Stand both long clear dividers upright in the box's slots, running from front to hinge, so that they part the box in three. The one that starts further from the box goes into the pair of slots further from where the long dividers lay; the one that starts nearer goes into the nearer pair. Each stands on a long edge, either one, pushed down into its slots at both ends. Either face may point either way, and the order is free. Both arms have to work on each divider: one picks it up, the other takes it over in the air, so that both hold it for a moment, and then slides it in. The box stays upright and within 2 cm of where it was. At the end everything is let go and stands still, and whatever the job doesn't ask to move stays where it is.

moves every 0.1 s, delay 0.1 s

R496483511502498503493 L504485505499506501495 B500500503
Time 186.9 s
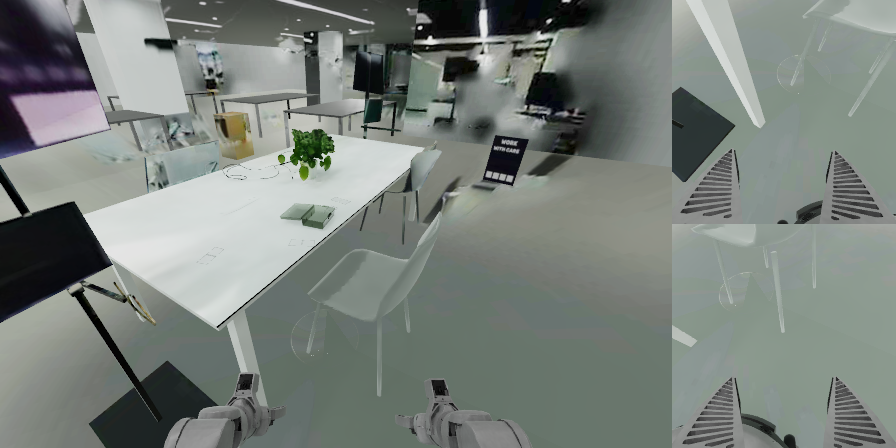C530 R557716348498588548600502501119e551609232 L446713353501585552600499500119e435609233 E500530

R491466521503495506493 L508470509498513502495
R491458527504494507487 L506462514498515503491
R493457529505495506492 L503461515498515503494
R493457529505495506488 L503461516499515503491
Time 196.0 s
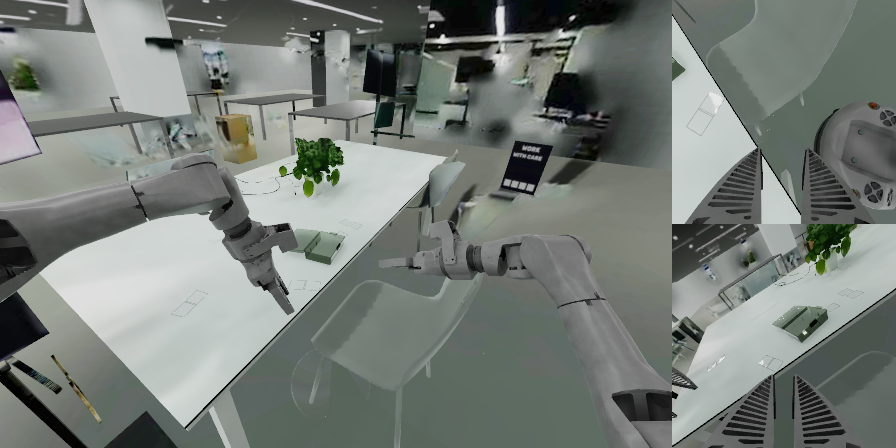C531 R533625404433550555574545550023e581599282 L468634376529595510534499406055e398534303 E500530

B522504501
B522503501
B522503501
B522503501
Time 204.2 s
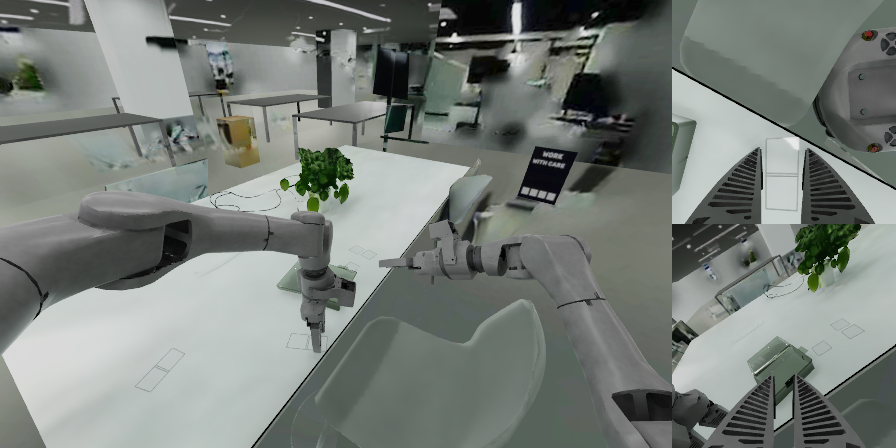C530 R535623403433550555574545550023e583597280 L489665370500600499488499401055e440534320 E500530

L502501501
hold
L501501500
L502502500
L502502500
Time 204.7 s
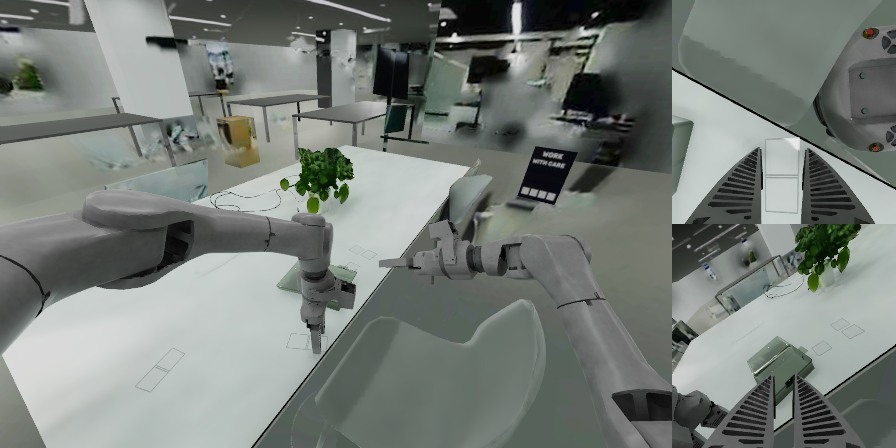C530 R535623403433550555574545550023e583597280 L489666371500600499488499401055e441534320 E500530

L501503499
L501503498
L501504498
L501504498
L501504498
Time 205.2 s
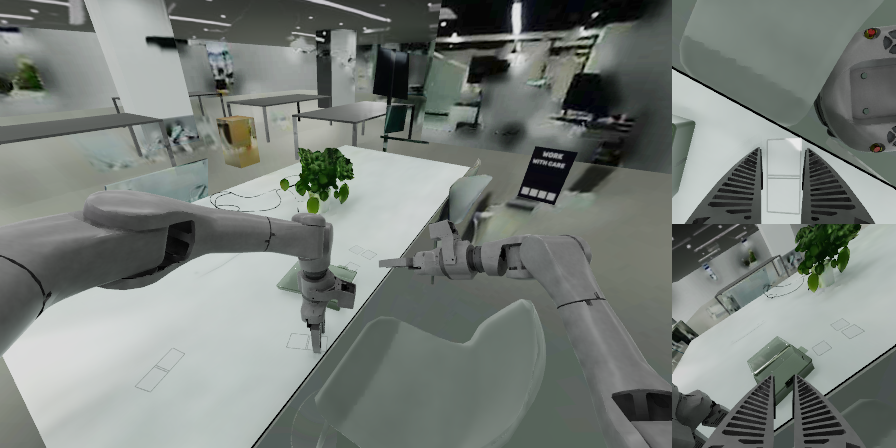C530 R535623403433550555574545550023e583597280 L489666371500600500488500401055e441534320 E500530

L501504498
L501504498
L501504498
L501504498
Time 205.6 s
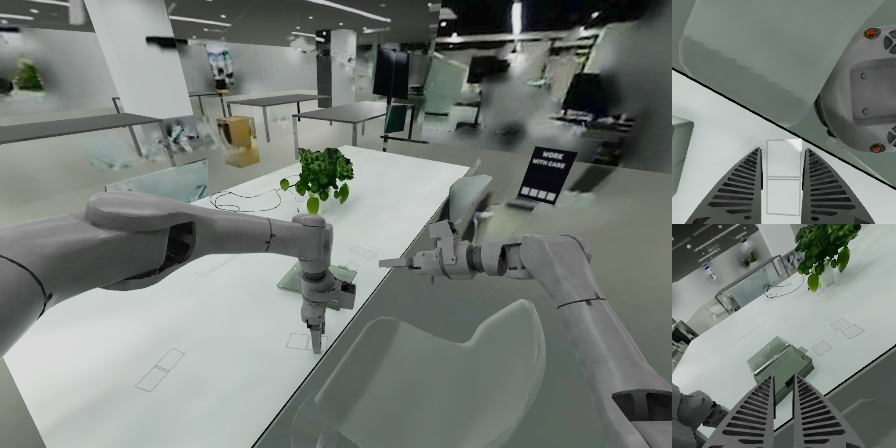C530 R535623403433550555574545550023e583597280 L489667371500600499488499401055e442535320 E500530

L500504498
L500500500
hold
L500500499
hold
L500501499
L500503500
L500503500500500500495
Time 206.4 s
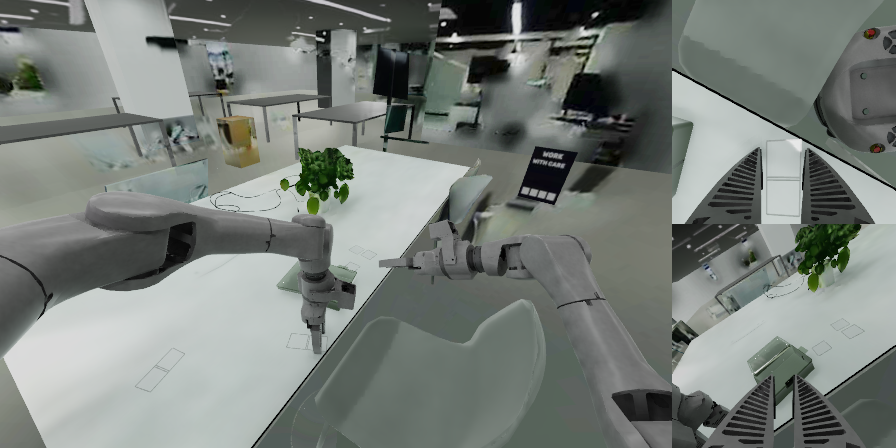C530 R535623403433550555574545550023e583597280 L489667371500600499488499401055e442535320 E500530

L500502499500500500495
L500502498500500500495
L501502498500500500495
L501502498500500500495
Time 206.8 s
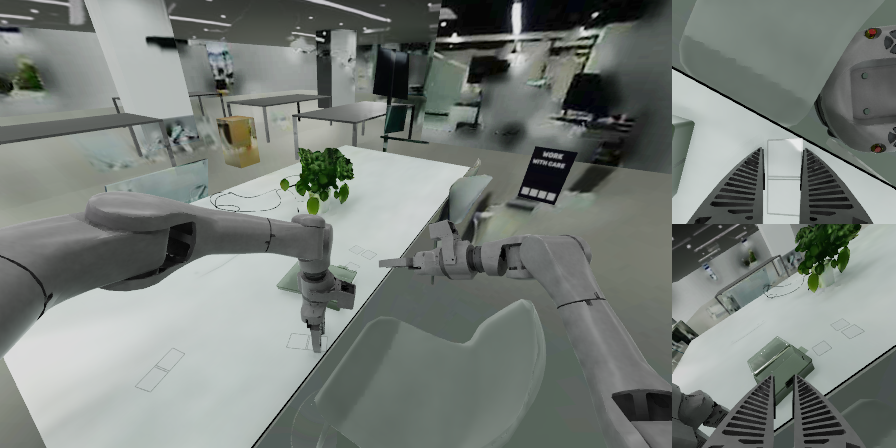C531 R537630402432550554574545550023e586603280 L492673370500600500489500401049e445542318 E500530

L501502499500500500495
L500502499500500500495
L500502500500500500495
L500502500500500500495
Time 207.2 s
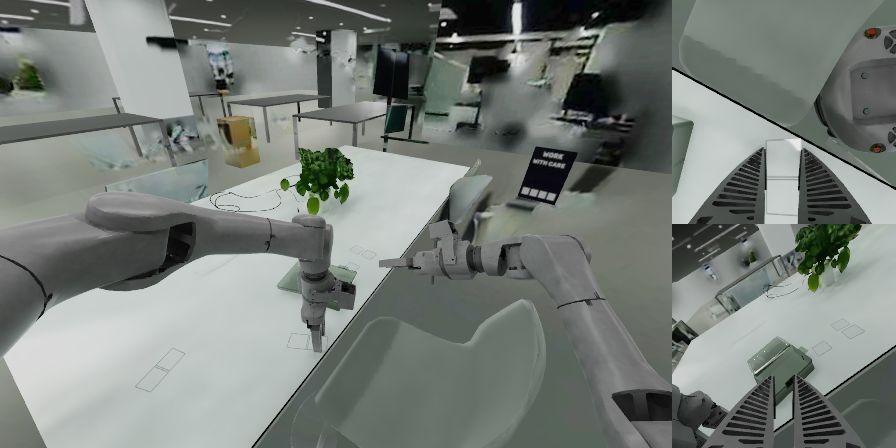C531 R537630402432550554574545550023e586603280 L492673370500600500489500401044e445541318 E500530

L500502500
L500502499500500500509
L500501499
L501500500
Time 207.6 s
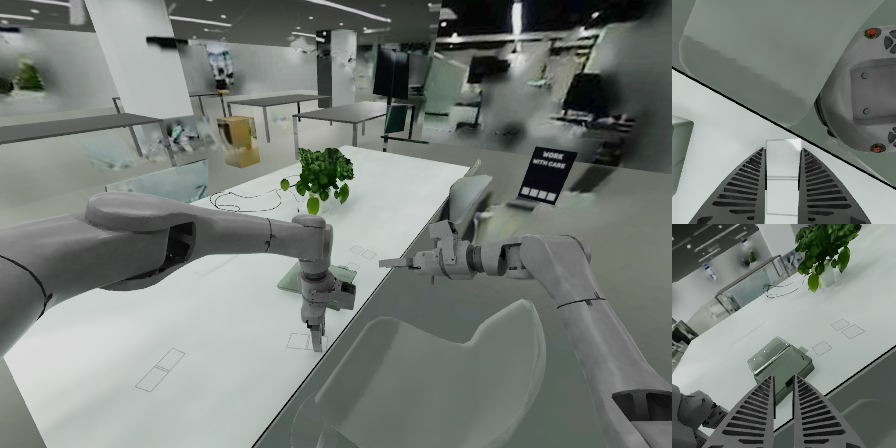C531 R537630402432550554574545550023e586603280 L492673370500600500489500401044e445541318 E500530

L501499499
L500499499
L500498500
hold
L500498499
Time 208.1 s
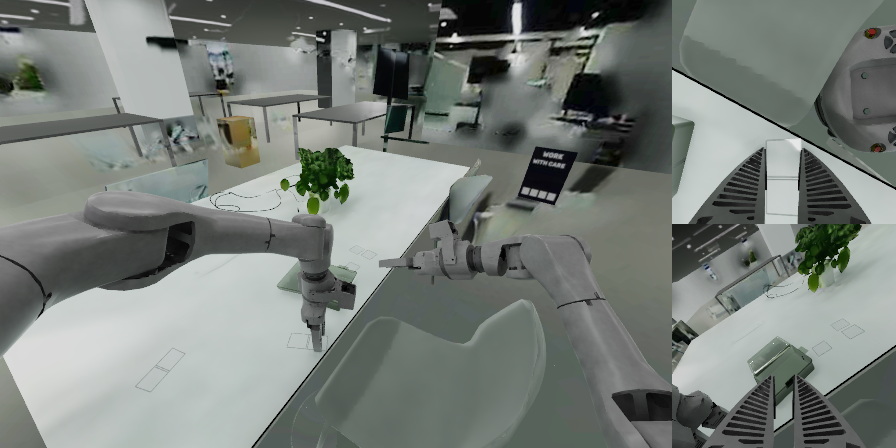C531 R537630402432550554574545550023e586603280 L492673370500600500489500401044e445541318 E500530

L500498499
L500492499
L500487499
L500479500
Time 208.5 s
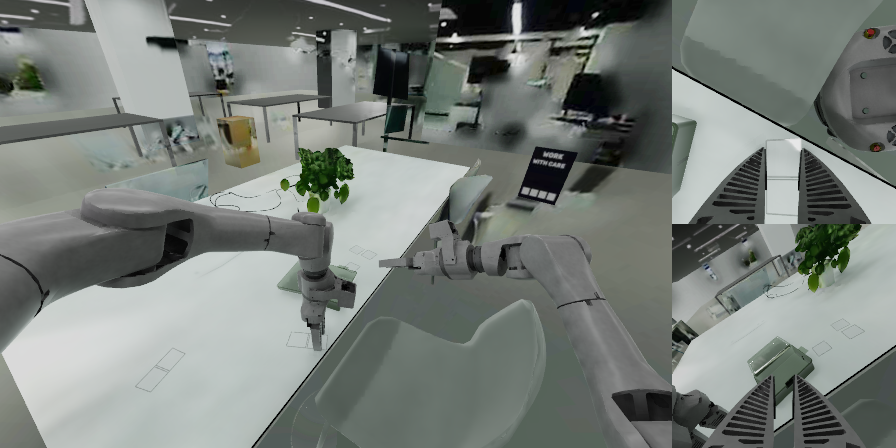C531 R537630402432550554574545550023e586603280 L492671370500600500489500401044e444540318 E500530

L501472501
L501481501
L500493501
hold
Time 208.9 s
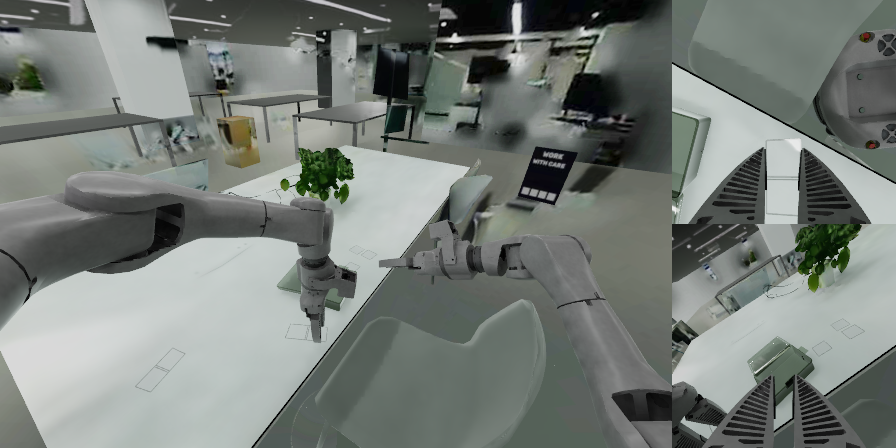C531 R537630402432550554574545550023e586603281 L492664370500600500489500401044e442535318 E500530

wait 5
B502501506
B502500511
B503500516
B503500519
B503499520
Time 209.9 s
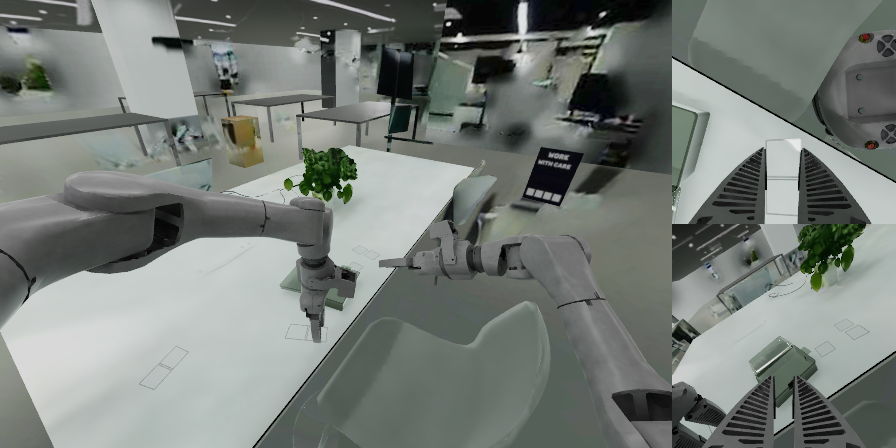C531 R536630403432550554573545551023e586603281 L491663370500600500490500401044e442535318 E500530

B503499520
B503498520
B503498520
B503497520
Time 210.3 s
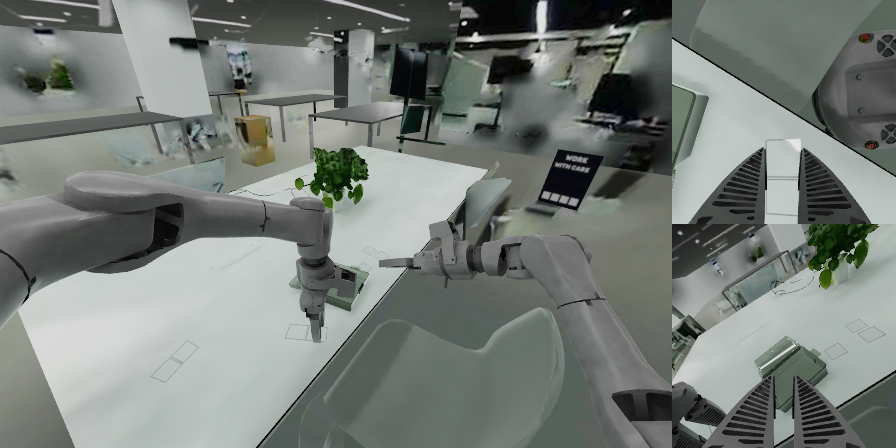C531 R536630403432550554573545551023e586603281 L491663370500600500490500401044e442535318 E500530

B503497520
B503497520
B502496520
B502496520
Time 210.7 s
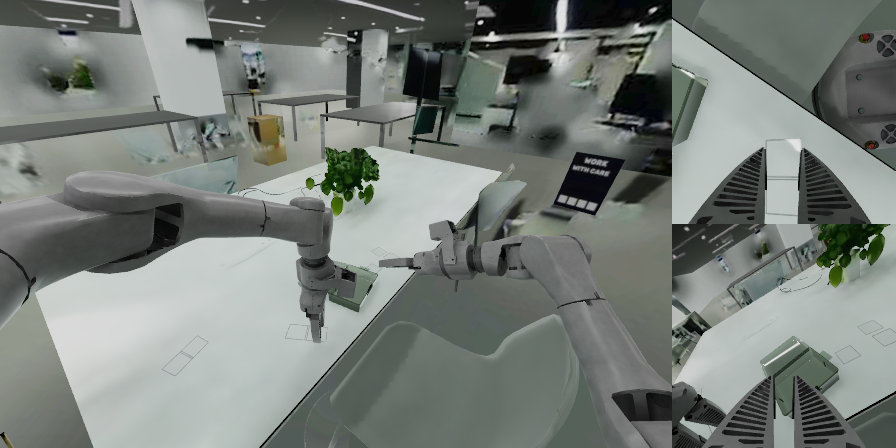C531 R536630403432550554573545551023e586603281 L491663370500600500490500401044e442535318 E500530

B502496520
B503496519
B503496519
B503496520
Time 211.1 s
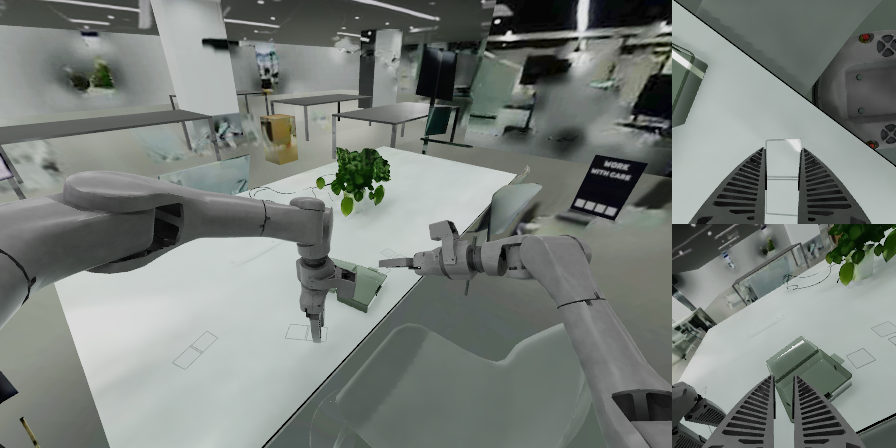C531 R535630403432550554573545551023e586603281 L491663370500600500490500401044e441535318 E500530

B503496520
B502496520
B502496520
B502496520
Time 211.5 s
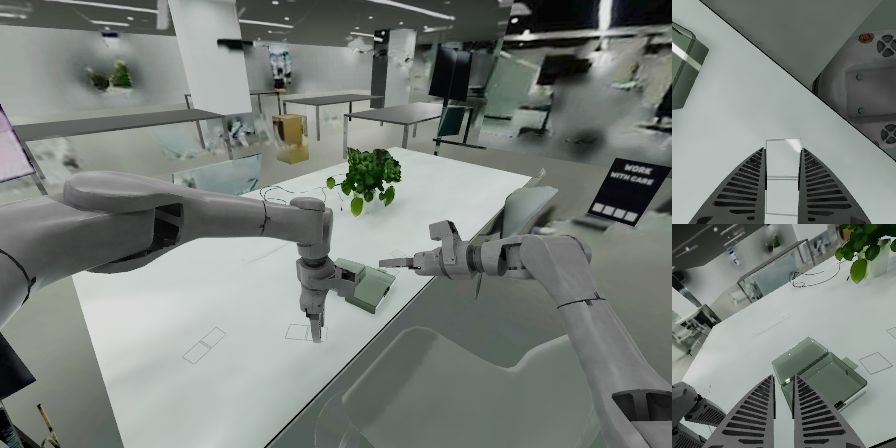C531 R536630403432550554573545551023e586603281 L491663370500600500490500401044e442535318 E500530

B503496520
B503496520
B503496520
B502496520
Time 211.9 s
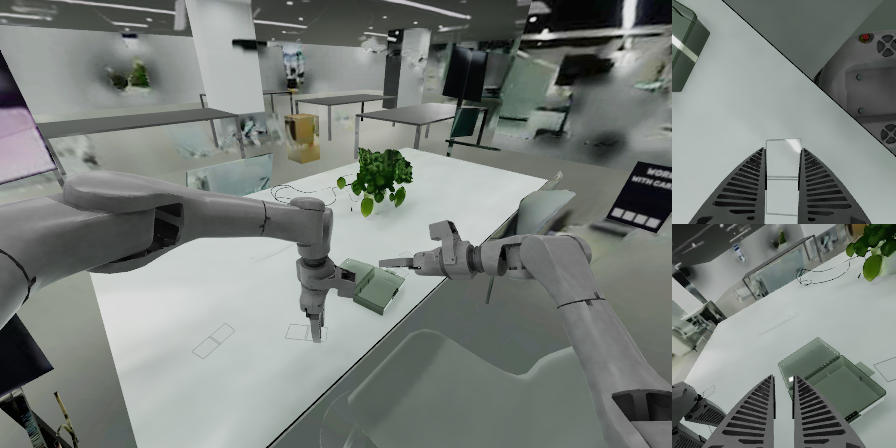C531 R536630403432550554573545551023e586603281 L491663370500600500490500401044e442535318 E500530

B502496520
B502496519
B502496519
B503496519
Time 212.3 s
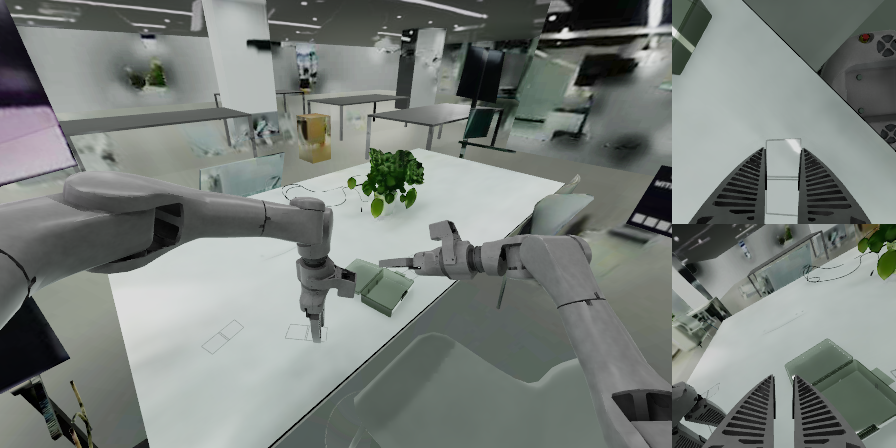C531 R536630403432550554573545551023e586603281 L491663370500600500490500401044e442535318 E500530

B503496520
B503496520
B502496520
B502496520
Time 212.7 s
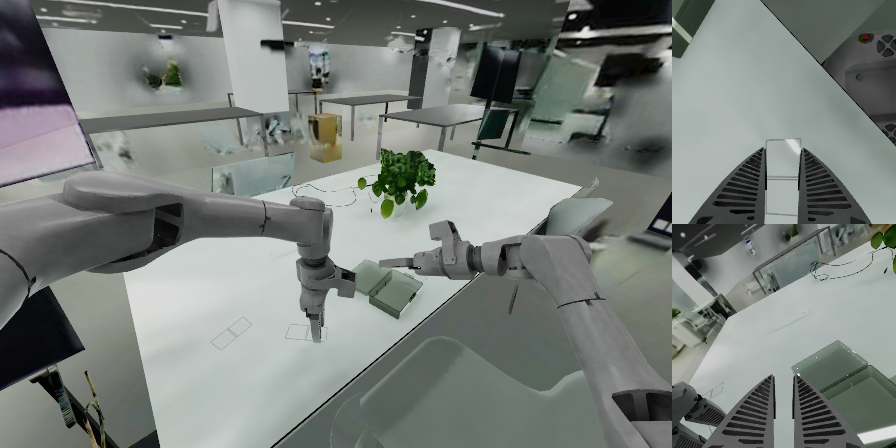C530 R533623403432550554574545550023e582597281 L488657371500600500489500401044e438528319 E500530

B502496520
B502496520
B502496520
B502496520
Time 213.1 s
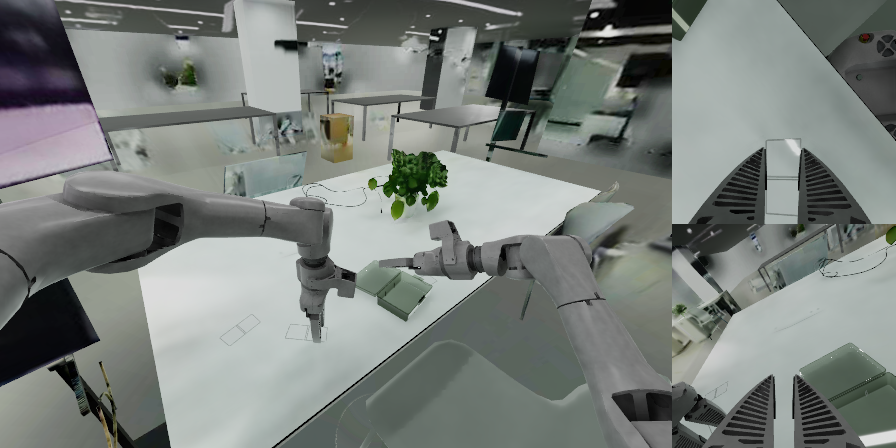C530 R534623403433550555574545550023e583597281 L489657371500600500488500401044e439528319 E500530

B502496520
B502496520
B502496520
B502496519
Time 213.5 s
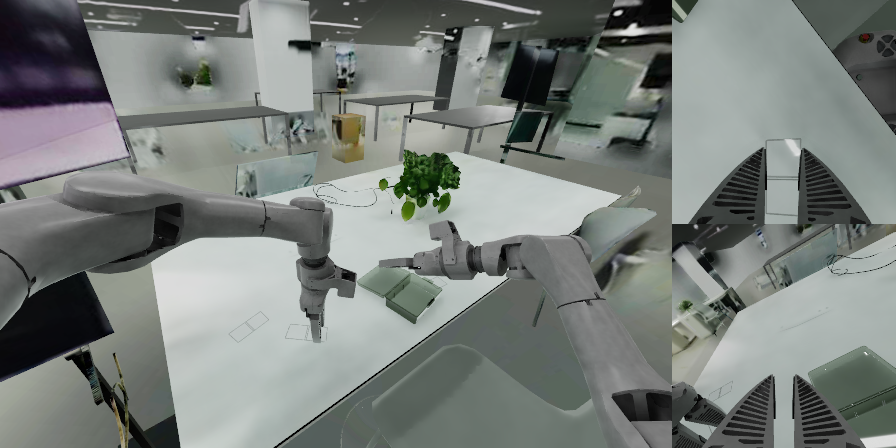C530 R534623403433550555574545550023e583597281 L489657371500600500488500401044e439528320 E500530

B502496519
B502496519
B502496520
B502496520
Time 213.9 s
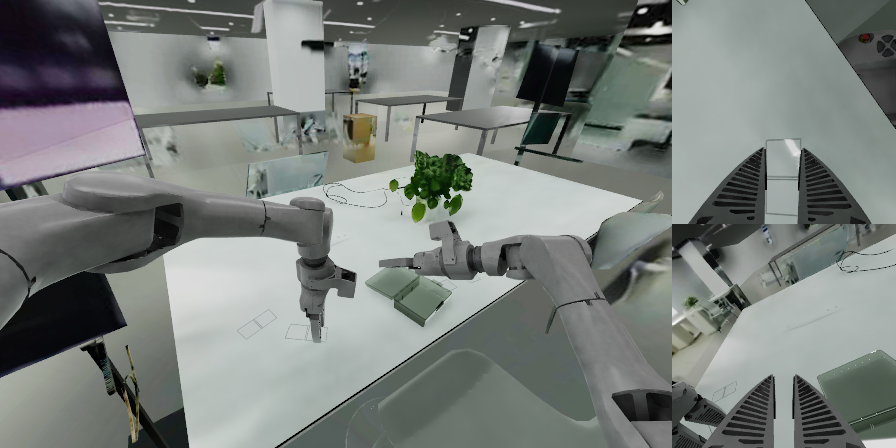C530 R534623403433550555574545550023e583597281 L489657371500600500488500401044e439528319 E500530

B502496520
B502496520
B502496514
B501497509
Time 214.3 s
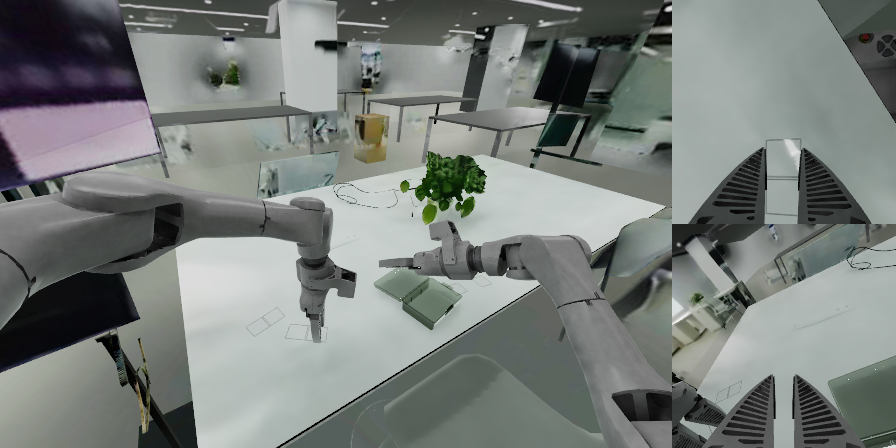C530 R534623403433550555574545550023e583597280 L489657371500600500488500401044e439528320 E500530

hold
hold
hold
hold
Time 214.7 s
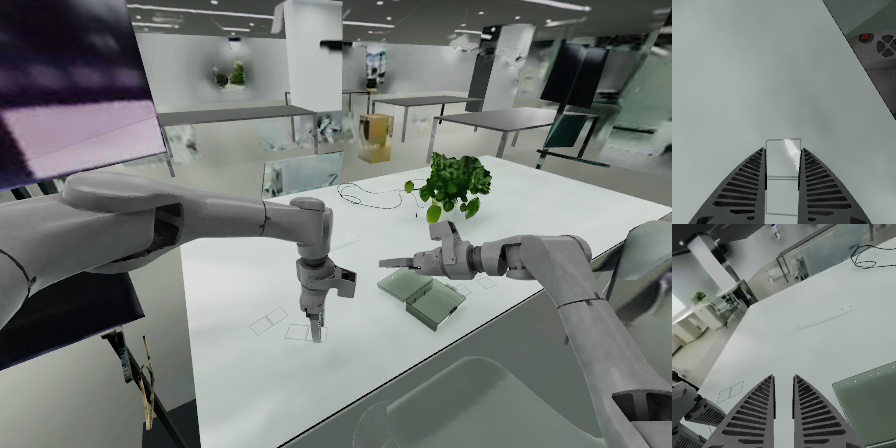C530 R535623403433550555574545550023e583597280 L489657371500600500488500401044e439528320 E500530

hold
L504499501499498498500
L508498503499497497500
L510499504499495495500
L513500502499495494500
L510501503499495495500
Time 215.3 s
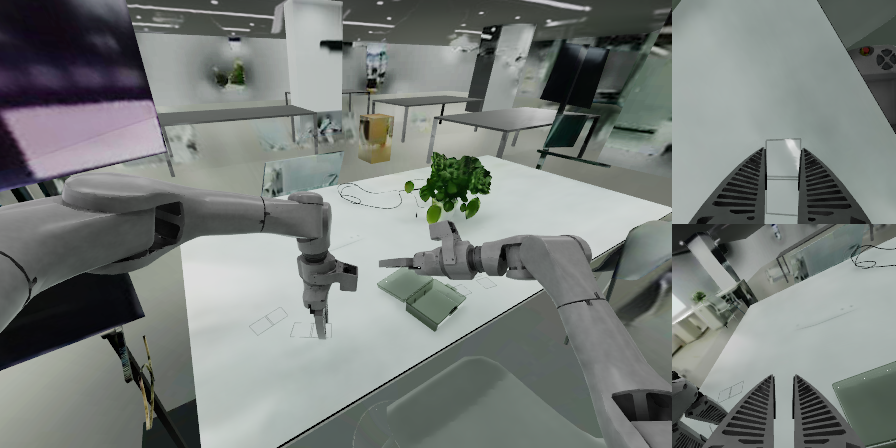C530 R535623403433550555574545550023e583597280 L493655373506600499493499400044e438529320 E500530

L510500504499494495500
L511499505499493494500
L510499505498493494500
L510500505498493494500
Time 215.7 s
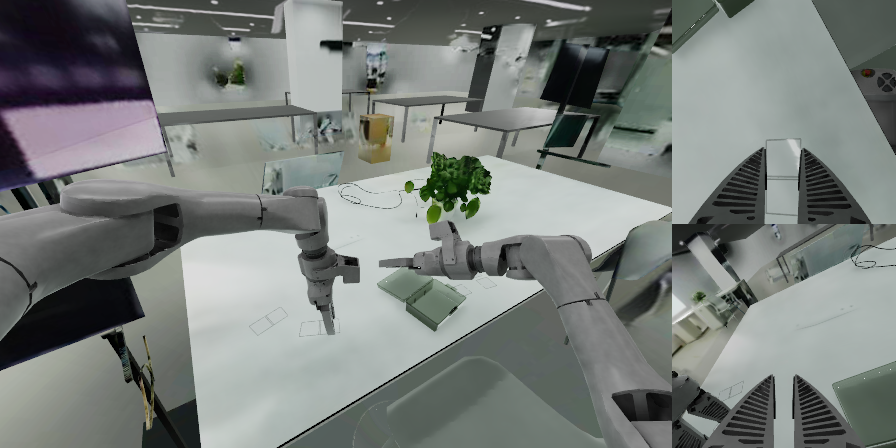C530 R535623403433550555574545550023e583597280 L498653375514599499501498400044e437530320 E500530

L511499506498493494500
L510498506498493494500
L510498506499493494500
L510499505499494494500
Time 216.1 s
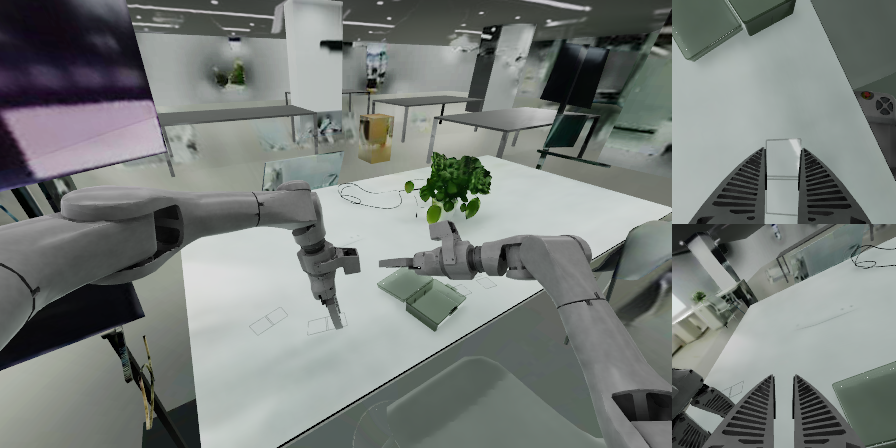C530 R535623403433550555574545550023e583597280 L503651378523597498511496401044e436532319 E500530

L508499506498493494500
L508498507498493494500
L508497508498493494500
L507498506498493495500
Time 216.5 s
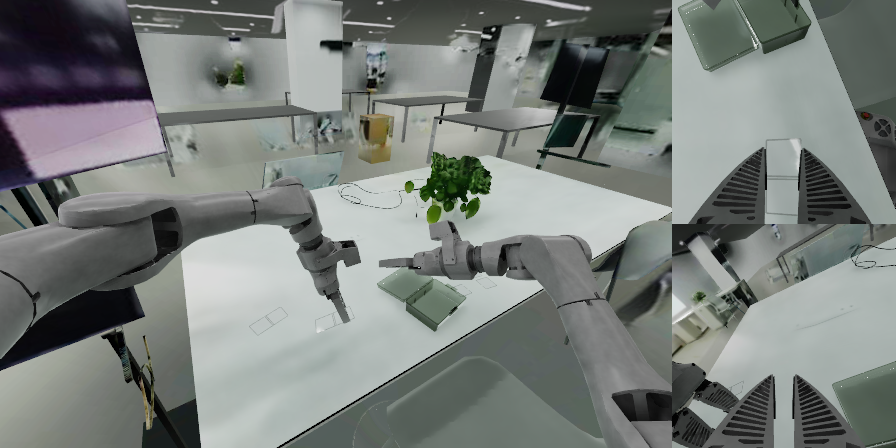C530 R535623403433550555574545550023e583597280 L508648381533594499521492402044e435534319 E500530

L509496510498491493500
L512493513497488490500
L510492516496486489500
L508493516495486489500
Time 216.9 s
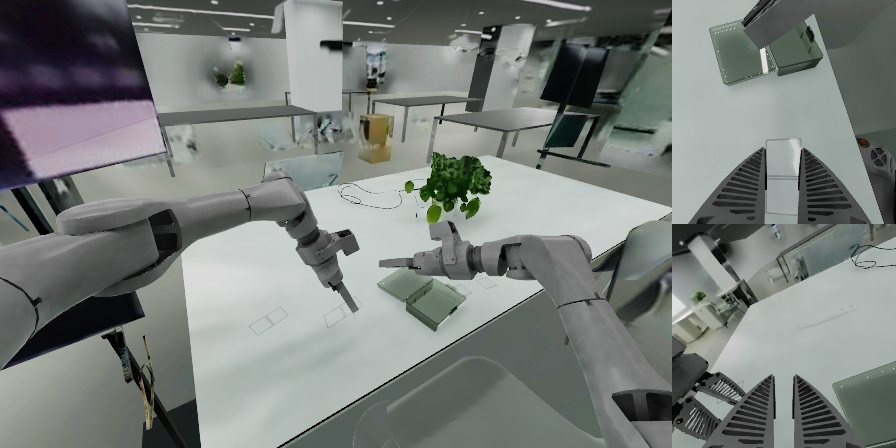C530 R535623403433550555574545550023e583597280 L513643386544590502532486406044e433536318 E500530

L505492517496486489500
L505492518496486489500
L501493518495486490500
L500493518495486490500
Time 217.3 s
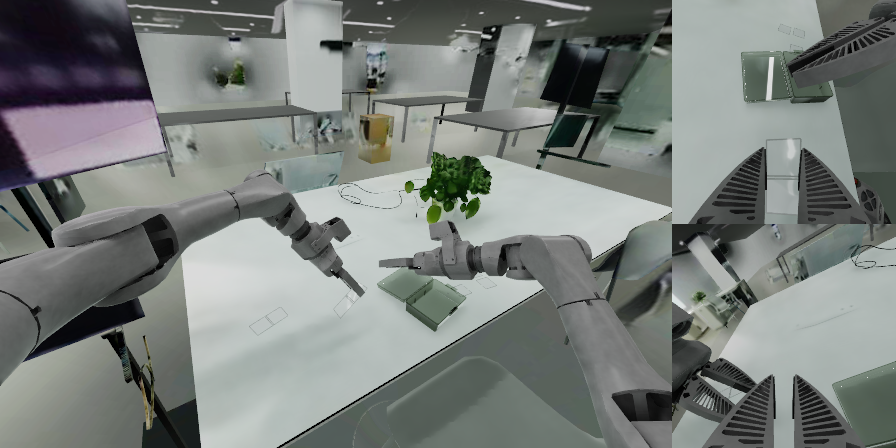C530 R535623403433550555574545550023e583597280 L516637394558581507546475415044e431539318 E500530

L499493518495486489500
L496494518495486489500
L493495519494486490500
L491495519494486490500
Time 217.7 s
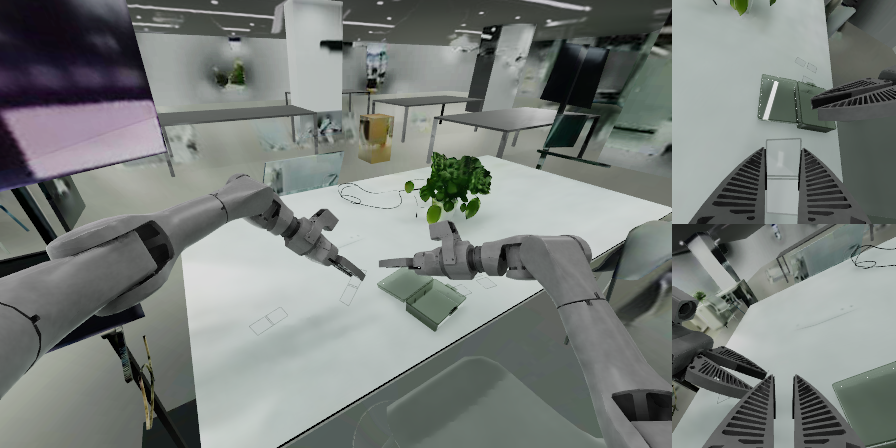C530 R535623403433550555574545550023e583597280 L516631402568571515557461427044e428542316 E500530

L492496515495489492500
L492500511496491494500
L492499511496492494500
L493502508497494496500
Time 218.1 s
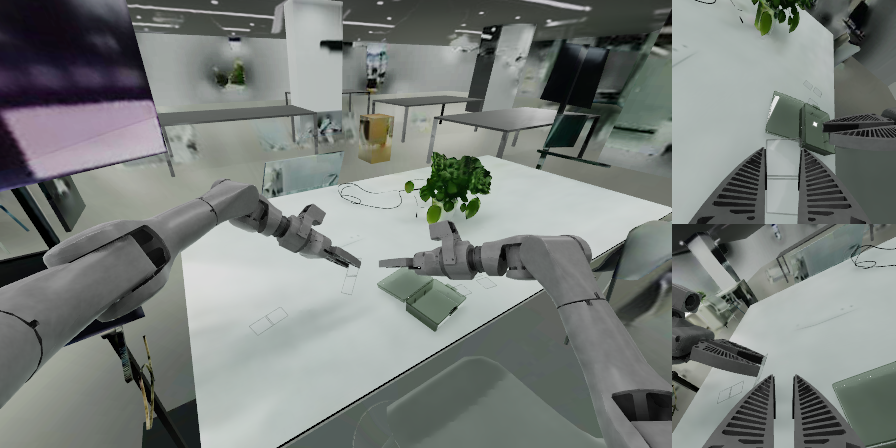C530 R535623403433550555574545550023e583597280 L513628409574563522562449440044e427544316 E500530

L494500508497494496500
L494498509497493495500
L492500510497492494500
L491502508497493495500
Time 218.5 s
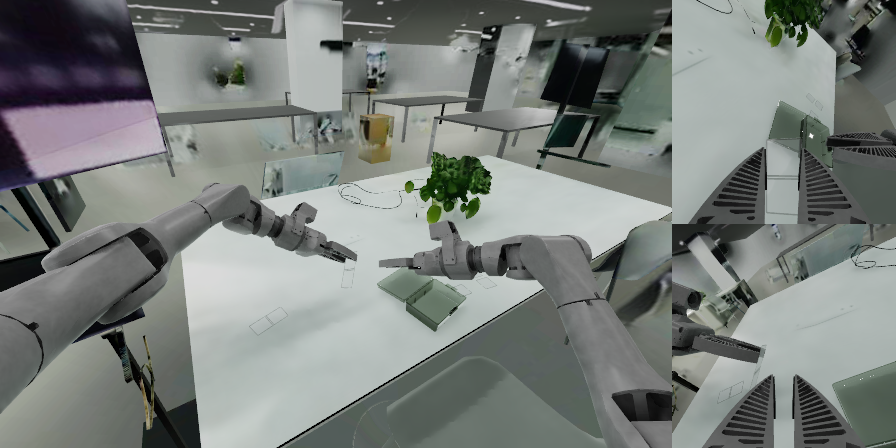C530 R535623403433550555574545550023e583597280 L511625413576559527563443446044e426545315 E500530

L490503508496493496500
L489501510496493495500
L490501509497493495500
L492500509497493495500
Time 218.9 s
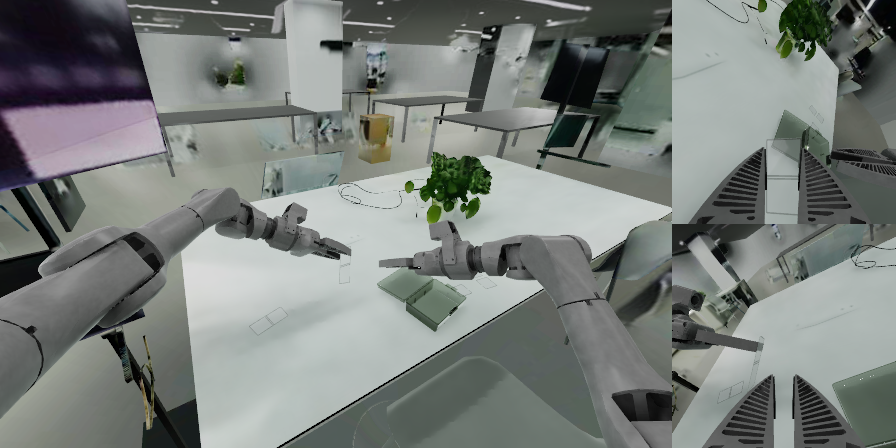C530 R535623403433550555574545550023e583597280 L507624417578554532563436455044e425546314 E500530

L490502507497494496500
L490503506497494496500
L491503505497495496500
L491505504497496497500
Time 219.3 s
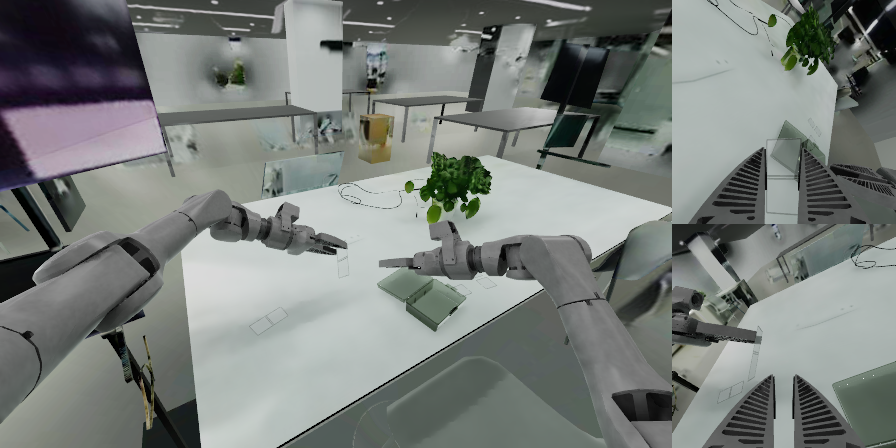C530 R535623403433550555574545550023e583597280 L504622421578550537562431463044e423548313 E500530

L493502505498496497500
L495499505499496497500
L495503503498497498500
L495505502498498499500
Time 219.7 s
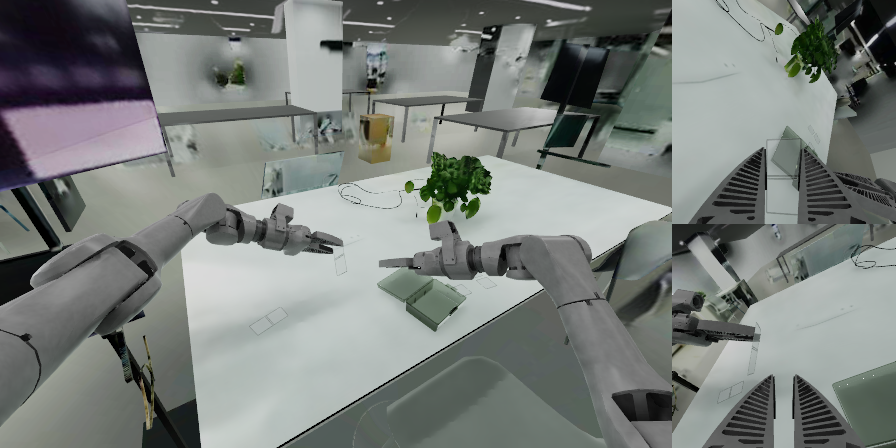C530 R535623403433550555574545550023e583597280 L501622423578548540560427468044e423548313 E500530

L496502503499498499500
L496501503499498499500
L496502502499497498500
L496503502499497499500
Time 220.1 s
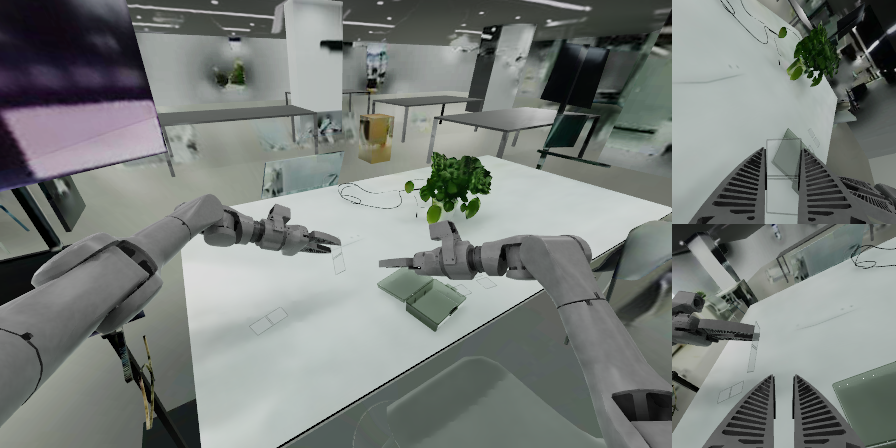C530 R535623403433550555574545550023e583597280 L500621424578546541560425470044e423548313 E500530

L496506500498498499500e500501500
L497504500e502498502
L495501503
L497501503500499500500
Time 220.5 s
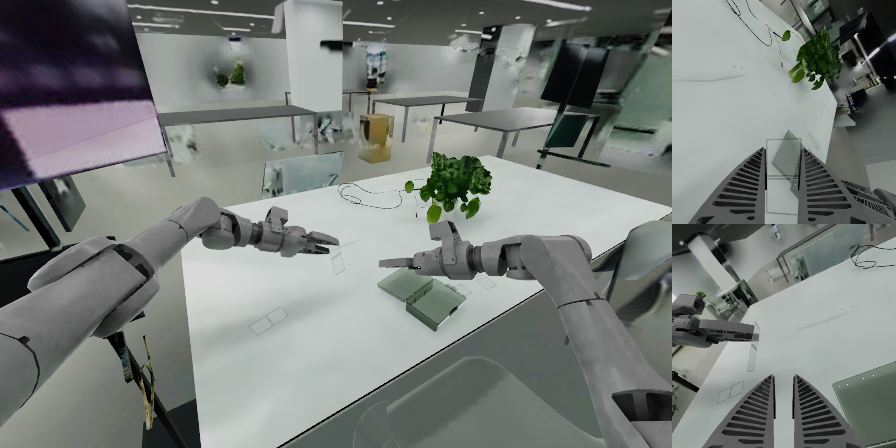C530 R535623403433550555574545550023e583597280 L498622424578545542559423473044e422549312 E500530

L497502503500498500500
L497503502
L497505500499499499500
L497504501
